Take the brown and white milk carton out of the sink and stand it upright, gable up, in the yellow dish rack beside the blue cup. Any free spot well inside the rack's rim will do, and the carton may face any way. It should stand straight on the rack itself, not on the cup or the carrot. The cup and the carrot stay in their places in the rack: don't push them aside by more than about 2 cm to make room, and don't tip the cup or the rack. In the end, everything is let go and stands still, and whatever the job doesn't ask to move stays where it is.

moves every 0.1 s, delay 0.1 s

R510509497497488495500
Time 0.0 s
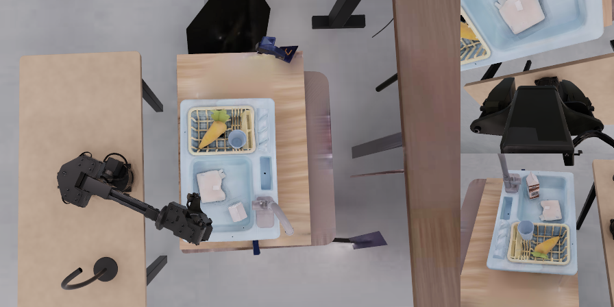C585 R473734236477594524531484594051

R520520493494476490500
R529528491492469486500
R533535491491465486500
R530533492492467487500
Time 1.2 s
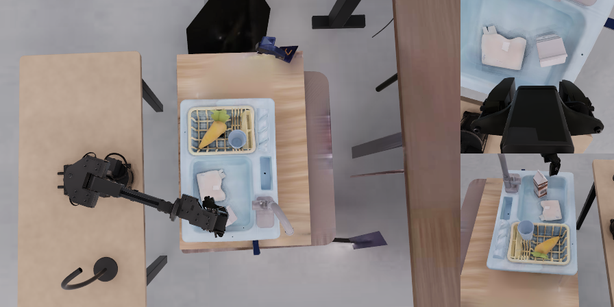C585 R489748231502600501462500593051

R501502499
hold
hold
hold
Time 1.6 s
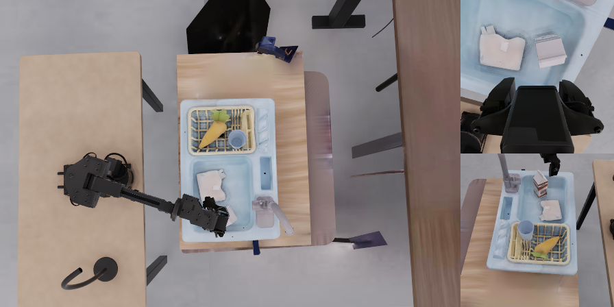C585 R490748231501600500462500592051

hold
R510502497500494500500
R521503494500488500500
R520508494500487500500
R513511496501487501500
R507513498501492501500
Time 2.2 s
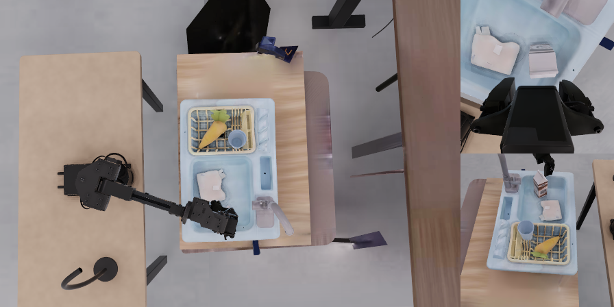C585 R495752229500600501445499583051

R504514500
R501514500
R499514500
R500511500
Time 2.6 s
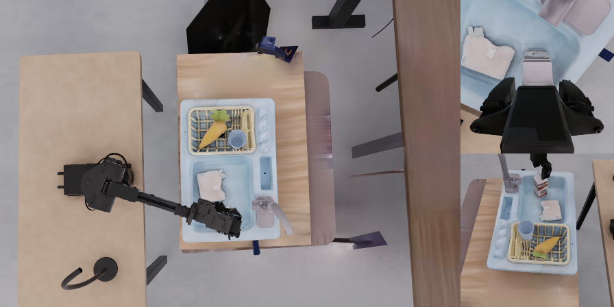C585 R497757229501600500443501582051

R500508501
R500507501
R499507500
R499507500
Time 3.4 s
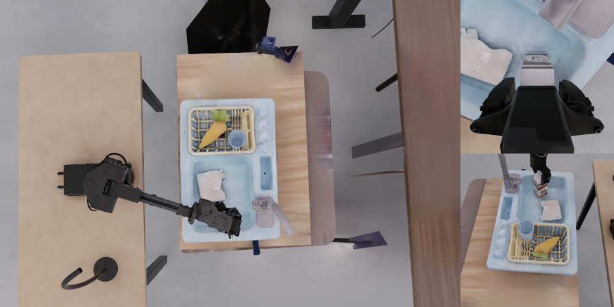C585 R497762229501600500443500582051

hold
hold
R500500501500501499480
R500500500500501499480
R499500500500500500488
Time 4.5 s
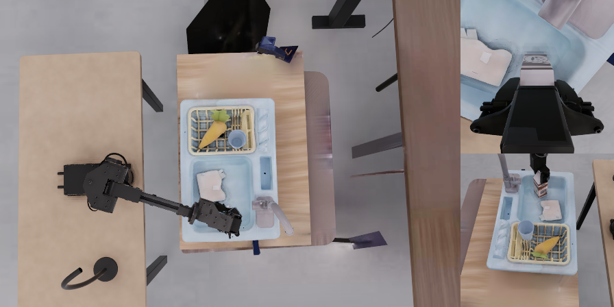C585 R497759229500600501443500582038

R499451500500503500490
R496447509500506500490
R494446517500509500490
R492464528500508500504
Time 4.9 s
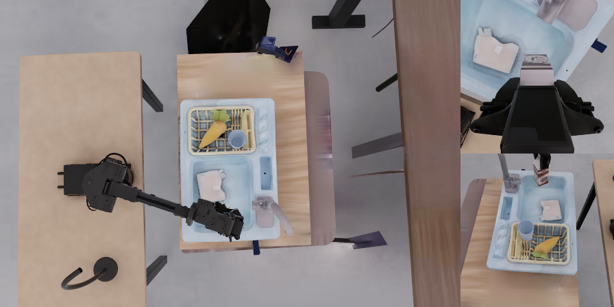C585 R497740231499600501451499587038

R490482535500507499500
R487490539500506500490
R489492528
R490494528500502500504
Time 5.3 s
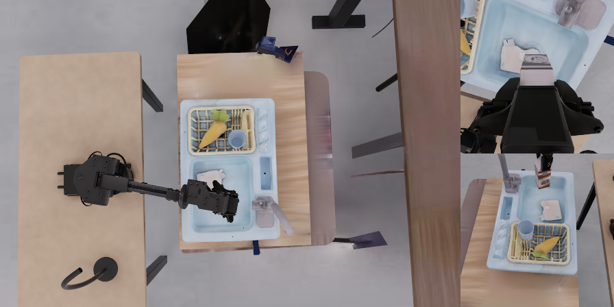C585 R494735244501600501461500592038

R488496533500507501500
R488496538500506501490
R491496527500503500490
R490497527500503500504
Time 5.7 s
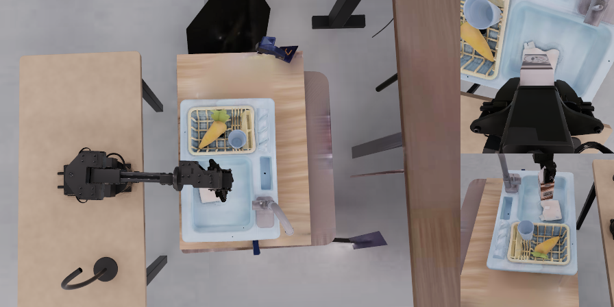C585 R491735256500600501471499596038

R489497533500507500500
R487496538500506499490
R491496527
R491496527499502499504
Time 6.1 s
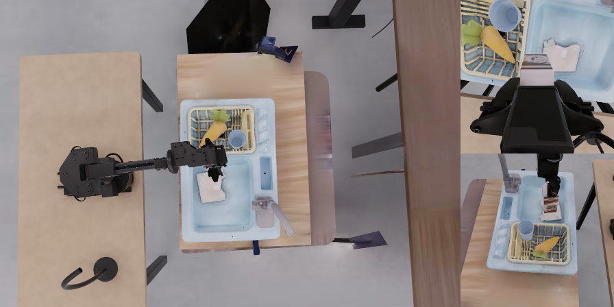C585 R487735267499600501480499598038

R490498532499507499500
R488498537500505500490
R492497526500502499490
R492499526500502499504
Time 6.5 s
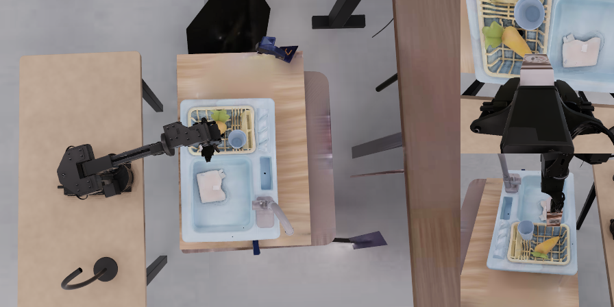C585 R484735278498600501488499599037

R490501532500505499500
R489502537499503499490
R493502526
R496513519500499499504
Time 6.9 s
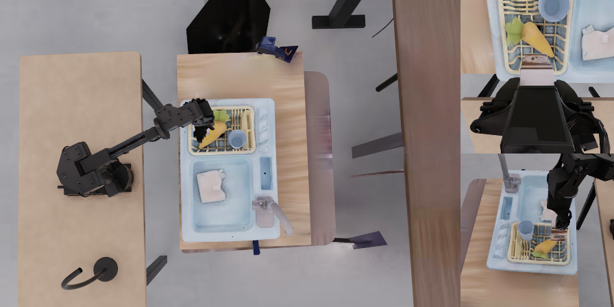C585 R480735290500600501495499600037

R497524516
R495525513499501501490
R497521508
R500519503499499500504
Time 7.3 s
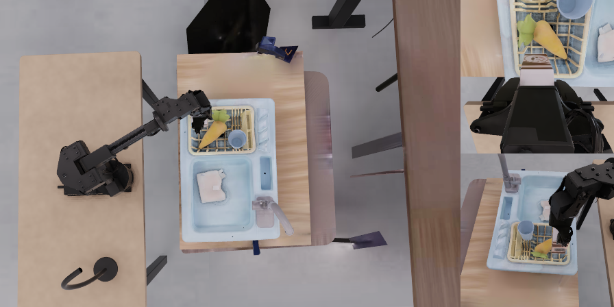C585 R479743294500600501496499600037

R500517500
R500514500500500500490
R501509500
R501507500499500500504
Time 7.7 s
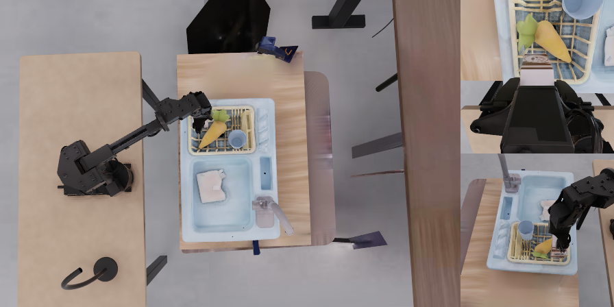C585 R479749294500600501496499600037

R501508500
R500509500500500500490
R501509500
R501508500499500500504
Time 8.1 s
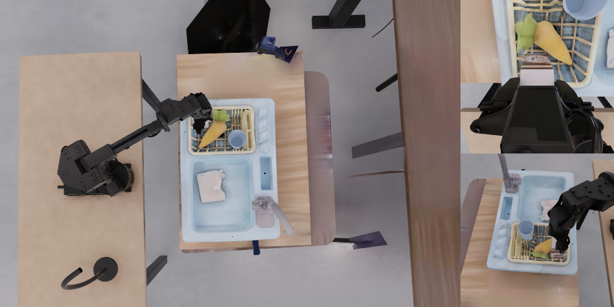C585 R479752294500600501496499600037

R501506500
R501503500500500500490
hold
R500501500500500499504
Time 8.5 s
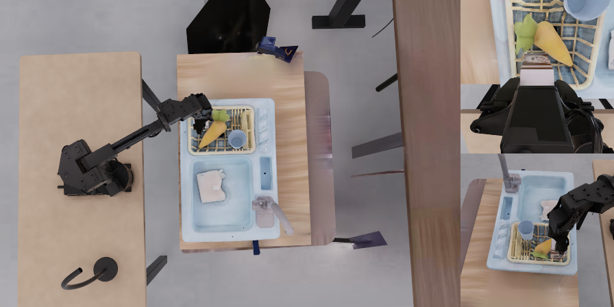C585 R479753294500600501496499600037

hold
R501500500500500500490
hold
R500500500500500500504
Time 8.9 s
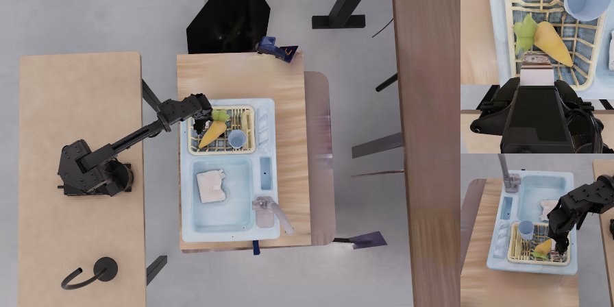C585 R479753294500600501496499600037

R500503500
R500506501500500500490
R500505501
R500506500499500500504
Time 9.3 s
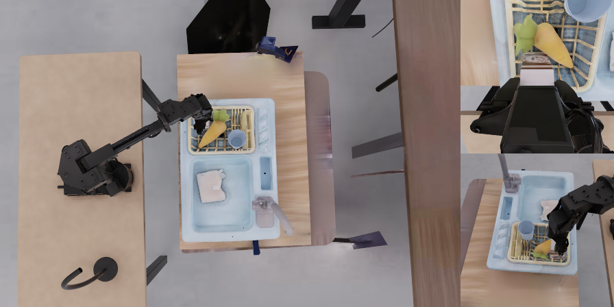C585 R479754294500600501496499600037

R500508501
R500506501500500500490
R500507501
R500508500499500501504
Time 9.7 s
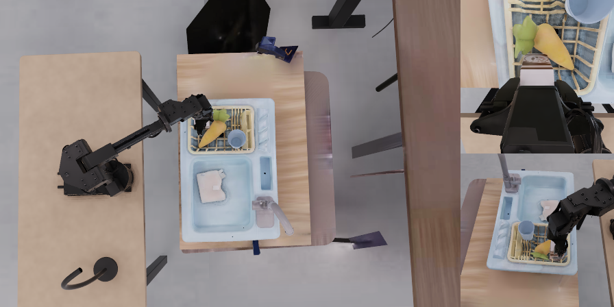C585 R479756294501600501496499600037

R499506500
R499507500500500501490
R500508500
R500506500500500500504
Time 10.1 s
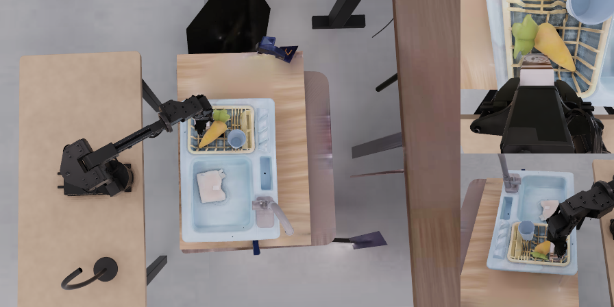C585 R479758294501600501496499600037

R500506500
R499508500500500501490
R499506500
R500503500500500501504
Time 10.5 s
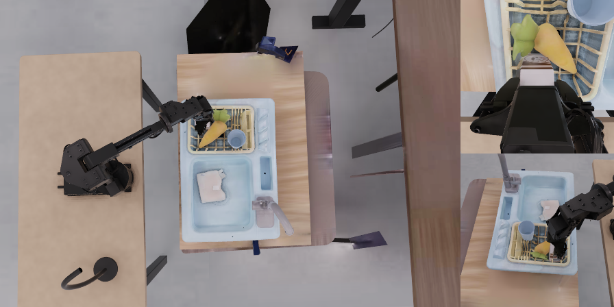C585 R479760294501600501496499600037

R500502500
R500502500500500500490
R500502500
R500502501500500501504
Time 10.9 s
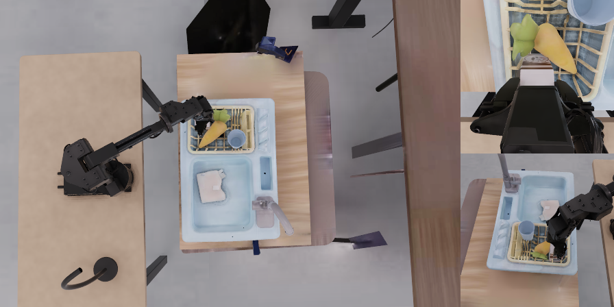C585 R479760294501600501496499600037

hold
R500502500499500500490
hold
R500501500500500500504
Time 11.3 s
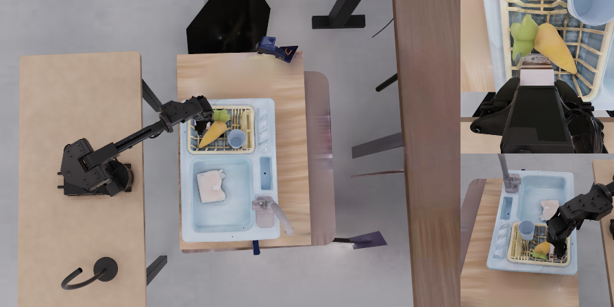C585 R479760294501600501496499600037

R500501500500501500514
R500501500500500500514
R499501500500500501509
hold
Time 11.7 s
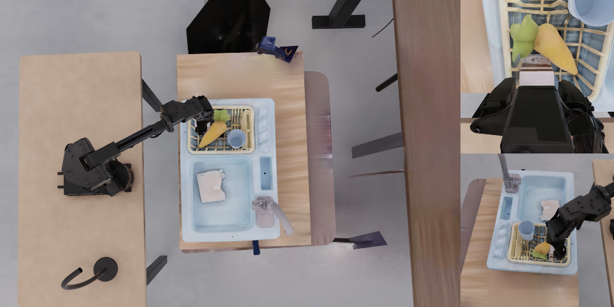C585 R479761294500600501496499600050

hold
R500498500
hold
R500489500
R500479499
R493471499
R487467499
R477464499
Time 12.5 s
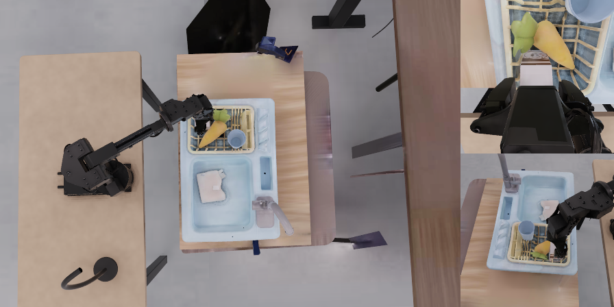C585 R477754294499600500496500600050

R470464499
R470467500
R472470500
R483481500
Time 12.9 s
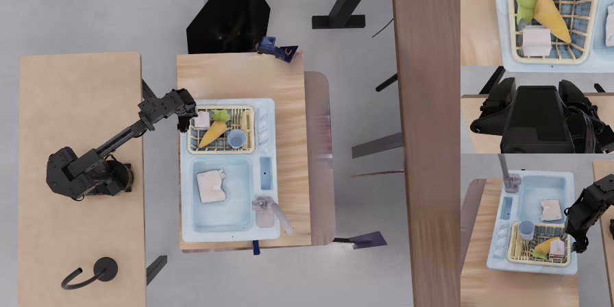C585 R466742294499600500496500600050

R492491499
R496496498
R497496498
R497497498
R497497498
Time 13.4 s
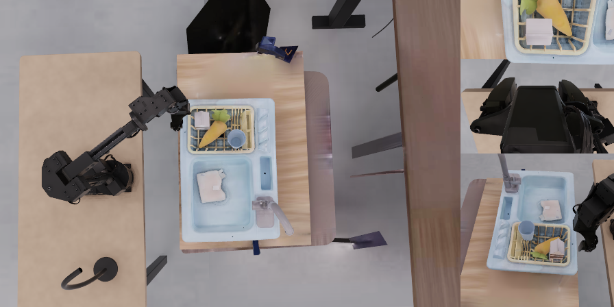C585 R465741294499600500496500600050

R498498499
R499498500
hold
hold
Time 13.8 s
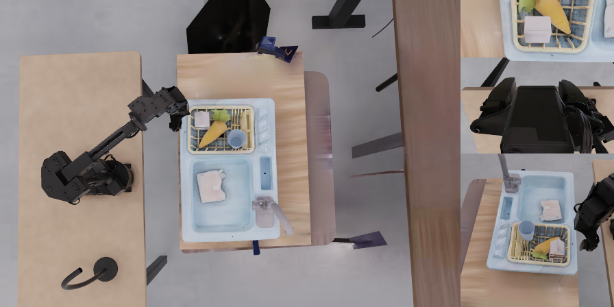C585 R465741294499600500496500600050

hold
hold
hold
hold
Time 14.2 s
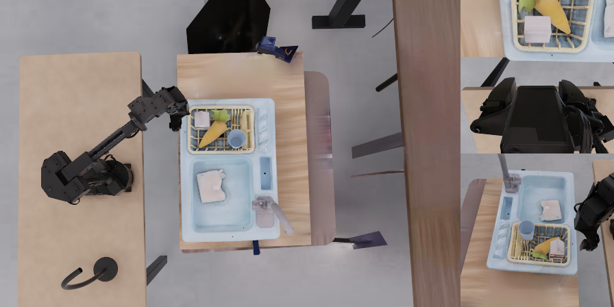C585 R465741294499600500496500600050

hold
hold
hold
hold
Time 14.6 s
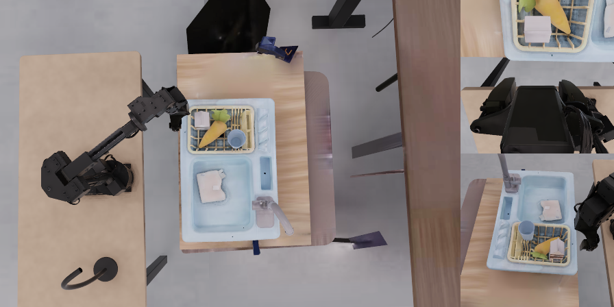C585 R465741294499600500496500600050

hold
hold
hold
hold
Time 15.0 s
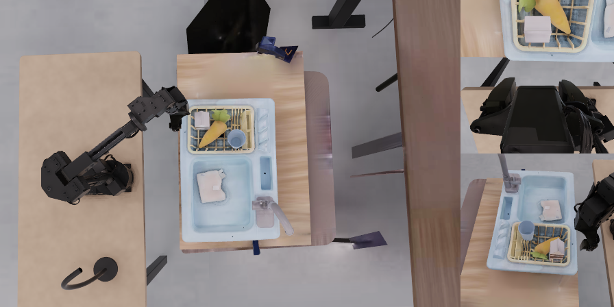C585 R465741294499600500496500600050

done
